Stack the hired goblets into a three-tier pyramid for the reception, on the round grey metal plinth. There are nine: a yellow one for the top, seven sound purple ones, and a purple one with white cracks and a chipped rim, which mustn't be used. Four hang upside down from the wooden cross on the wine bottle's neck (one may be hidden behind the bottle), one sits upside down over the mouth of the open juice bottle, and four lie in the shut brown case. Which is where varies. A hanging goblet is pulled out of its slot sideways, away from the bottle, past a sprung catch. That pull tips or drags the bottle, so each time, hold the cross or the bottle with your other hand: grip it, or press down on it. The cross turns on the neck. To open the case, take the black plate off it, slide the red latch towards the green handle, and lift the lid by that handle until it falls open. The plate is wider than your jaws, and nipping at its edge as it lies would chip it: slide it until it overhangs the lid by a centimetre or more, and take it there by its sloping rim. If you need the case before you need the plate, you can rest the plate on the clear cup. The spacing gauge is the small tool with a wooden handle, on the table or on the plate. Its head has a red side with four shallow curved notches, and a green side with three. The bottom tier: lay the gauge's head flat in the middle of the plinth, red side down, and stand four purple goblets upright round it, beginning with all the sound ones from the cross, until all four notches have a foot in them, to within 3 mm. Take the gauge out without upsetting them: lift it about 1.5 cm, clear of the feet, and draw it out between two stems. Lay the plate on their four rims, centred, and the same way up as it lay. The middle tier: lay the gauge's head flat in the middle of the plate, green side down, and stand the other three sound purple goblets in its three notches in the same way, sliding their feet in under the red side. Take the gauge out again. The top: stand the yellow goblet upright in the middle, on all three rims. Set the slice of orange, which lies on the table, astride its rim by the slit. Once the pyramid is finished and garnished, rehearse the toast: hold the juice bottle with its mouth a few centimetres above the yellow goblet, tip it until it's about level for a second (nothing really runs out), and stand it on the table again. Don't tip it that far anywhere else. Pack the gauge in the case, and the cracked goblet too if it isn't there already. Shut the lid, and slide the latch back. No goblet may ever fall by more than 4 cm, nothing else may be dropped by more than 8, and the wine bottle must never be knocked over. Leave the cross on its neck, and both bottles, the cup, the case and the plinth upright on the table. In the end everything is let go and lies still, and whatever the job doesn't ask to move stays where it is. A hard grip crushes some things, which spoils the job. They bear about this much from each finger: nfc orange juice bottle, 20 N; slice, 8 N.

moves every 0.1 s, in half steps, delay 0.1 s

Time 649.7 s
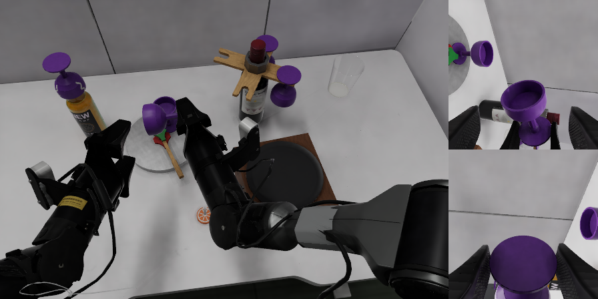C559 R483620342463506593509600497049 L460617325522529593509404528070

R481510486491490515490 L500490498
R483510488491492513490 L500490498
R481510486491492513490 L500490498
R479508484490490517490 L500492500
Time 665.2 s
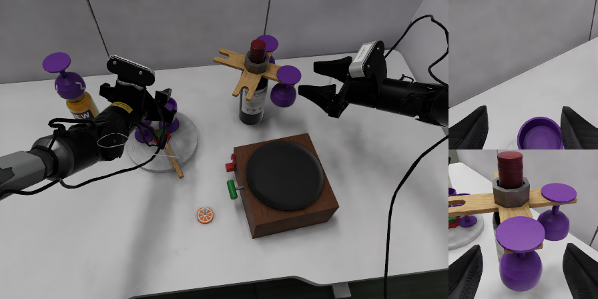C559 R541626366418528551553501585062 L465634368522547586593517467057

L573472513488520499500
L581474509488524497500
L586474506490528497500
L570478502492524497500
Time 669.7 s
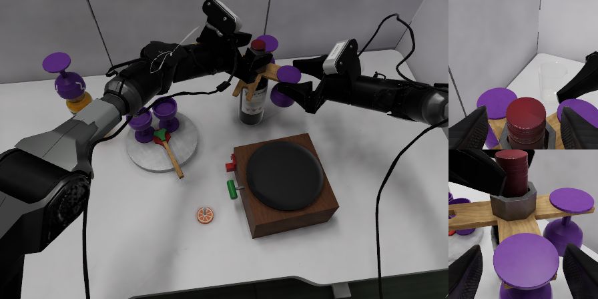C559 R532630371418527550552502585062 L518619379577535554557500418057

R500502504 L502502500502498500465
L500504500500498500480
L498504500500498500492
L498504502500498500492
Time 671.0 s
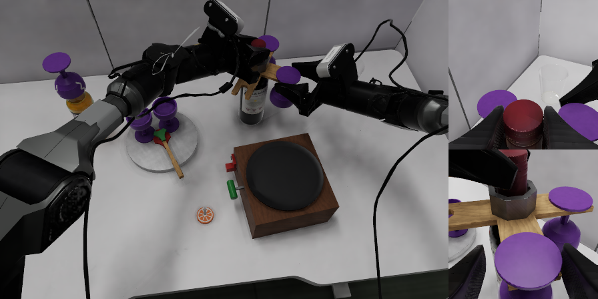C559 R531630370424528559562501579057 L519619379577533555558500419030

R482500472498542500500
R482500474498540500500
R482500476498536500500
R486500481498534500500
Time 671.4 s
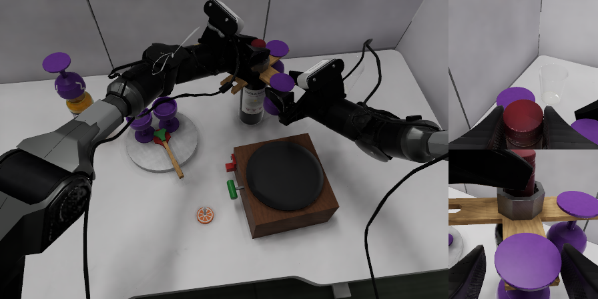C559 R527630366440529575578501562057 L519619379577533555558500419030

R488500483500532500500
R485502485500530500500
R485502485500528500500
R485502487498528500500
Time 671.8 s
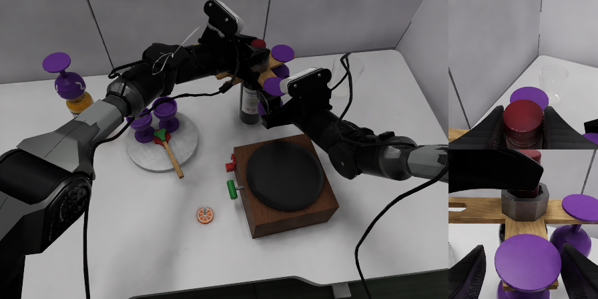C559 R524630364455529584588501547057 L519619379577533555558500419030

R485502487498530498500
R481502488498530498500
R479498492500532500500
R478498496500536500500
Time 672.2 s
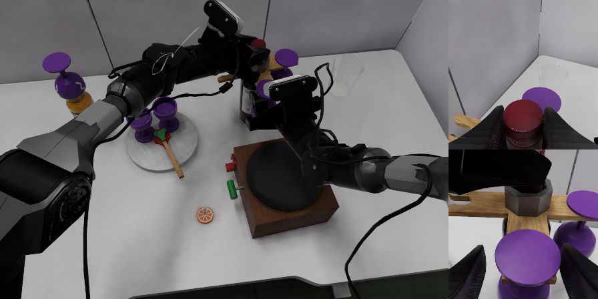C559 R521630362468531589594501534057 L519619379577533555558500419030

R478498500500536498500
R480498502500536498500
R486498503502532496500
R490498503502528496500
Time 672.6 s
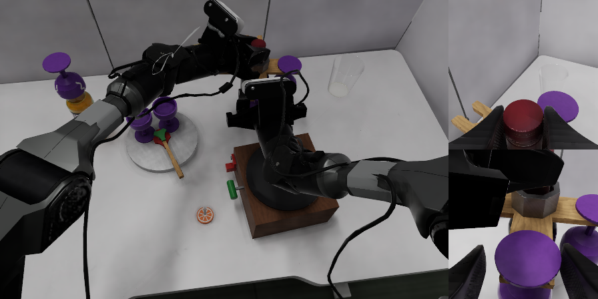C559 R516630362487532594599502513057 L519619379577533555558500419030

R492498503502524496500
R491496505502524498500
R489496505502524498500
R492496503500518498500
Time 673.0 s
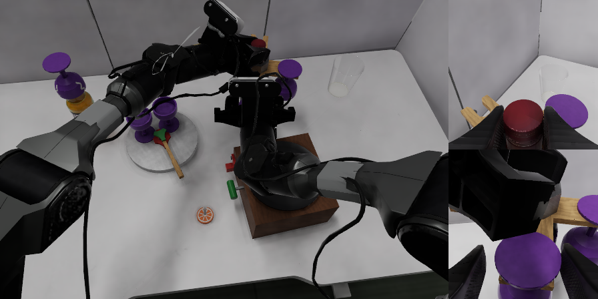C559 R513630362500532595600501499057 L519619379577533555558500419030

R496498502500510496500
R500498500502504496500
hold
hold
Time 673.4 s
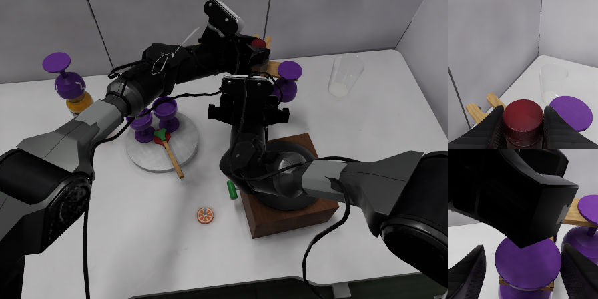C559 R512630363506533594600501493057 L519619379577533555558500419030

hold
R502496502
R502496502502500498482
R502496502502500498482
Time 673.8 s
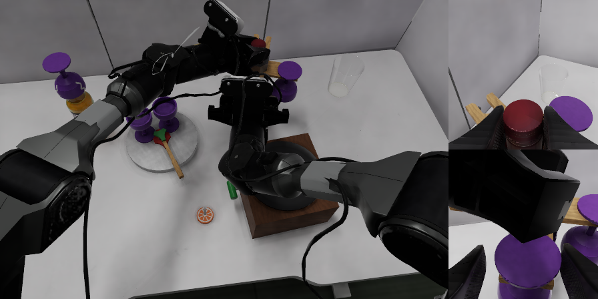C559 R513630362507532595600500493053 L519619379577533555558500419030

R500498502502500500490
R500498502502500500490
R500498502500500500490
hold
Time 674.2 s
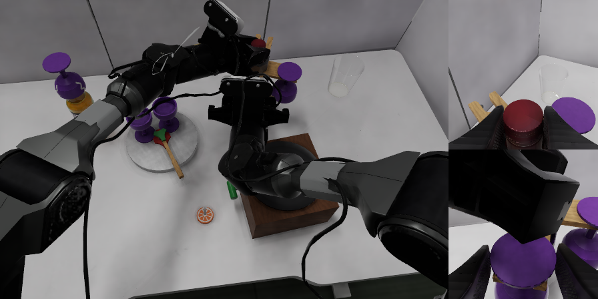C559 R513630363507531595600500493049 L519619379577533555558500419030

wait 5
R497498492 L502500500
R493498483 L504500498
R494498477
R493498471
R493500467
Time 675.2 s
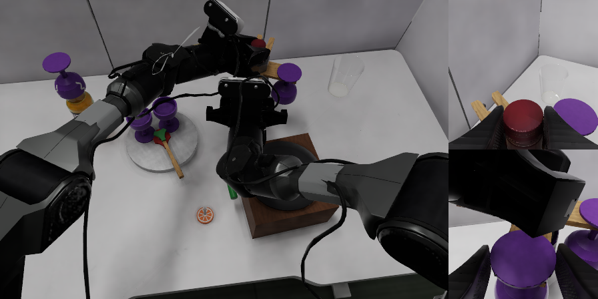C559 R512630362507531595600500493049 L519619379577533555558500419030

R490504461
R489504465
R489504467
R494502473
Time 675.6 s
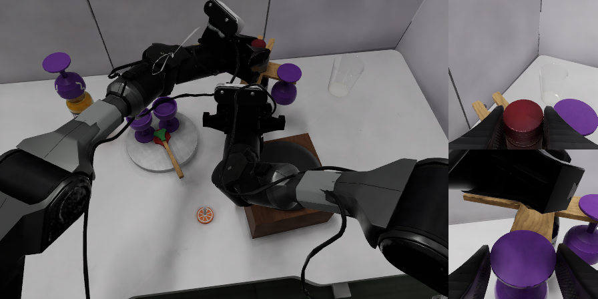C559 R510630358506531595600499493049 L519619379577533555558500419030

R502500476
R504500476
R504500476
R506500478
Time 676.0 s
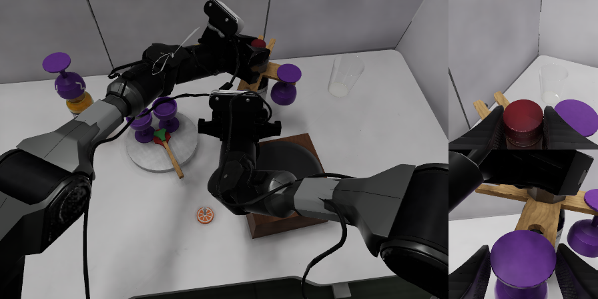C559 R508630355505531595600499495049 L519619379577533555558500419030

R509500485
R511500489
R513500493
R513500493
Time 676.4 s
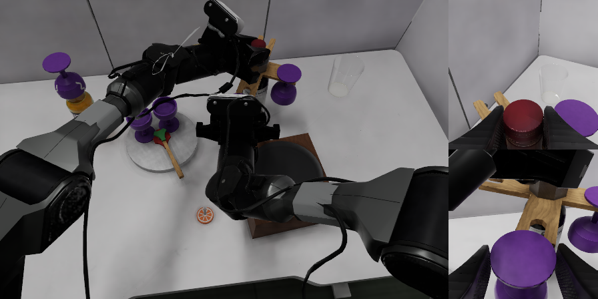C559 R507630353505531595600499495049 L519619379577533555558500419030

R513500493
R513500493
R511500495
R506500499
hold
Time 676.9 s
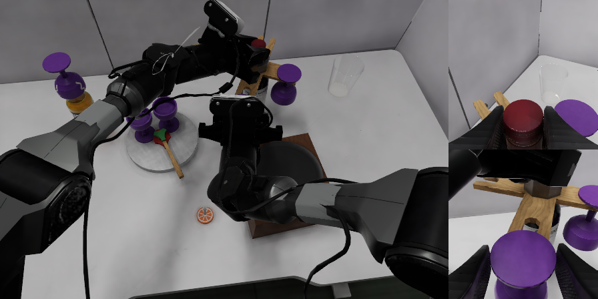C559 R509630353507531595600499493049 L519619379577533555558500419030

hold
hold
L500500500500500500526
L500500500500500500526
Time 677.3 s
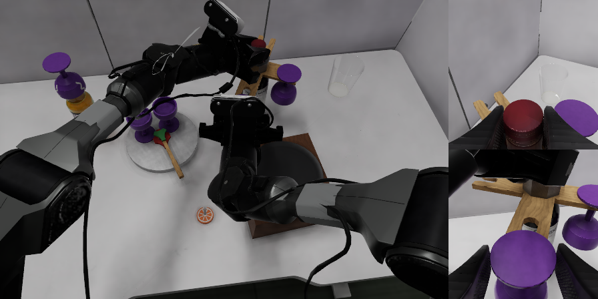C559 R509630353507531595600500493049 L519619379577533555558500419030

L500496500500500500517
L498484504
L496478504
L498478504
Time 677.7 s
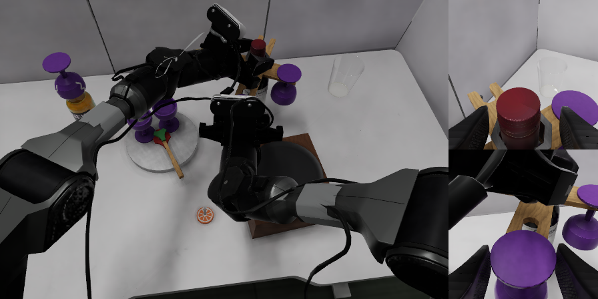C559 R509630353507531595600500493049 L520622378576536554558500418055

L498478504
L498480504
L496484502
L473480486
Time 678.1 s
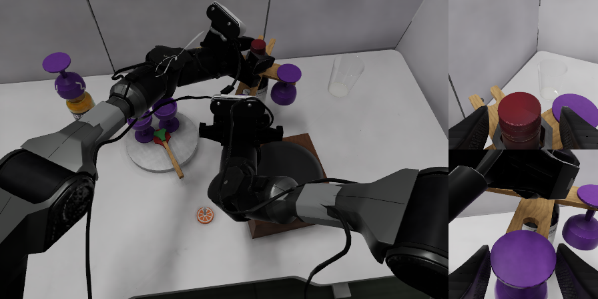C559 R509630353507531595600500493049 L520621378576535554558500418055

L453474470500498498500
L443470467490488497515
L442472473480478496515
L448474479473468491508
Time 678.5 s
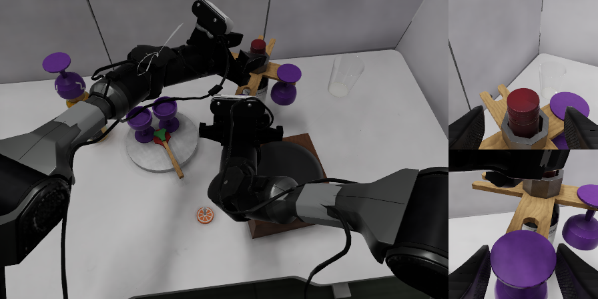C559 R509630353507531595600500493049 L513615374575535556560498420066

L451480484471462489500
L453484482471460487500
L456486480471462483500
L456486478476462482500
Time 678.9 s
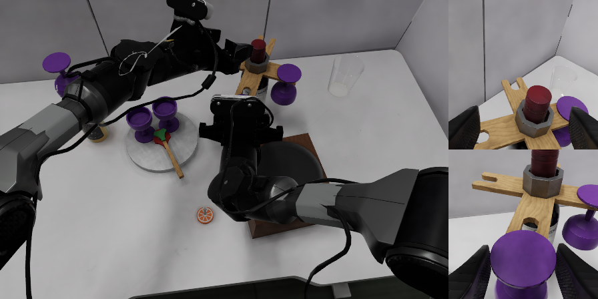C559 R509630353507531595600500493049 L505609372565539565575483436070

L454484476478462480500
R486490501505498514490 L450486473482460476500
R472480501509498531490 L448486471484462474500
R462472503510496543490 L444488471488462473500
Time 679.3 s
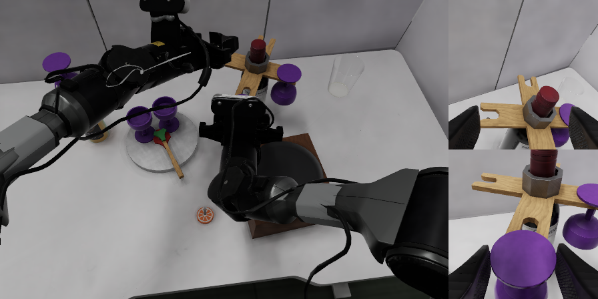C559 R509629353506531595600503492049 L497605368555540574583466456070

R451468504512494547490 L443488469489464469500
R447466503512492549490 L443490467491466467500
R444464501510490549490 L441490464493466465500
R444464499508488549490 L441494464495468465500
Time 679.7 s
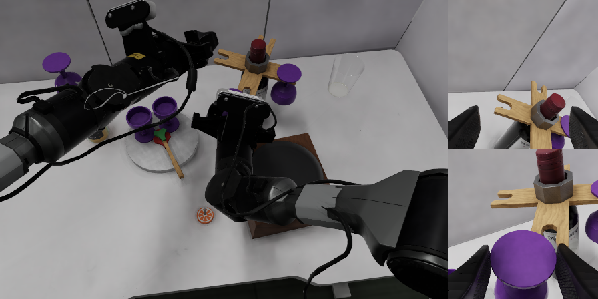C559 R504626353500526597596528493049 L488601363545536582583450476070

R458474500505490535490 L458498476498480474500
R458474500505490535490 L456500474502482474500
R454472498505490539490 L451500467503482468500
R448466497506488547490 L441500461503480462500
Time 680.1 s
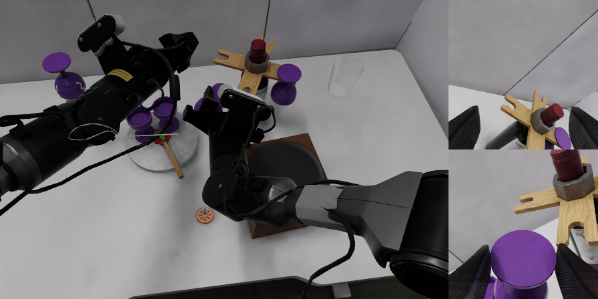C559 R499622353492522597588548496049 L480599358539530587575435488070

R446464495504488549490 L440500458502482456500
R446464493504486549490 L442502457502484456500
R447462491502486548490 L446504453502488454500
R447464491502486548490 L448506451504490454500
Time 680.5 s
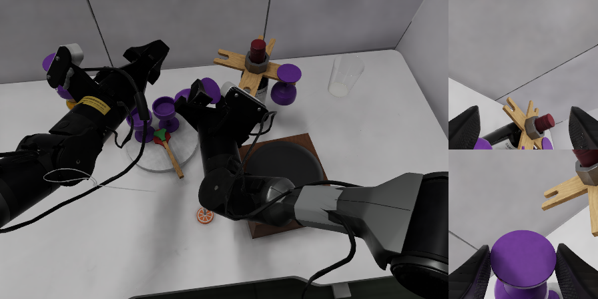C559 R492618352484517597572569500049 L470599351535521591558419496070

R447462489499486550490 L450510451502492454500
R447462489497484550490 L452510449502494454500
R447464487498484548490 L454512450500496454500
R447464485496484548490 L457514448500496452500
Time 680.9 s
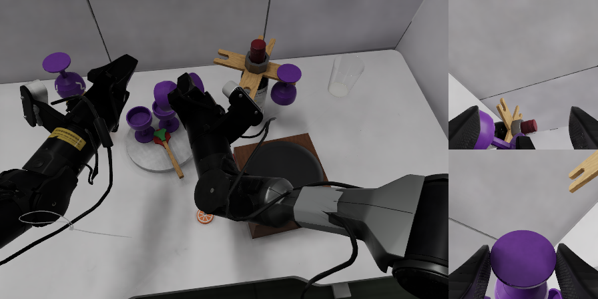C559 R487614351477512596553585502049 L462599344534512593537407499070

R449464483496482548490 L460514450500498454500
R451466484494482544490 L464514455500498458500
R461472488495486532490 L477510468499500470500
R463472489495486530490 L490506481499500484500
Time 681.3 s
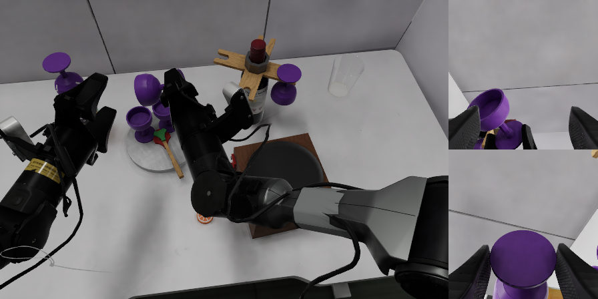C559 R480610349467508594527596502049 L454601335533503594509400501070

R465474487495488528490 L497504490
R465474487495488528490 L501506494
R471478489498490520490 L500508496
R475480490499490516490 L500508496
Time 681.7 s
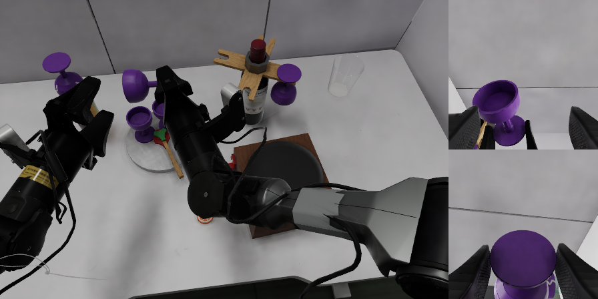C559 R476607348463505593512599499049 L454600334533502595503400501070

R477482490499490516490 L500508496
R475480490497490516490 L500508498
R473480488496488518490 L500506498
R473478488496488518490 L500504500
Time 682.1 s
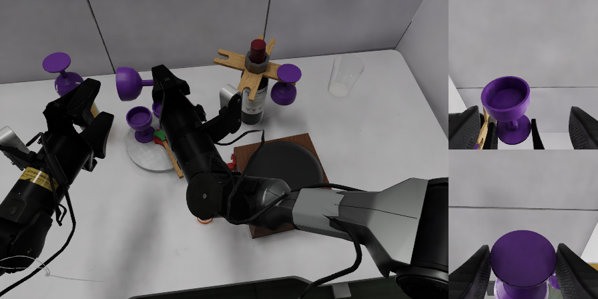C559 R475606347461504592504600498049 L453601333533502595503400501070

R477482490499490512490
R483484492501494506490
R486488495
R488488497
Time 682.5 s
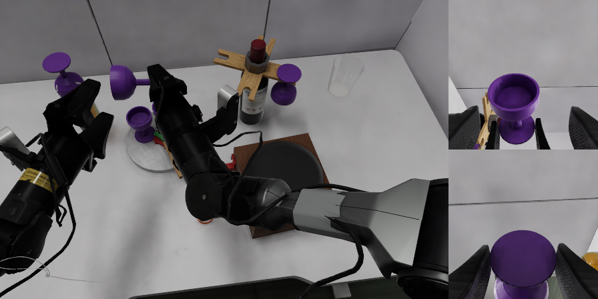C559 R473605346458503591497600496049 L453601333533501595504400500070

R488490497
R490490497
R490492497
R494498499
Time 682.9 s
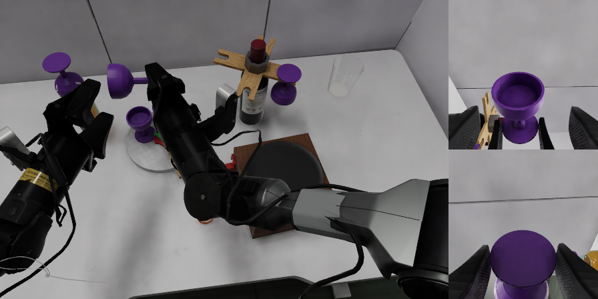C559 R472603346457502590496600496049 L453601333533501595504400500070

R496500500
hold
hold
hold
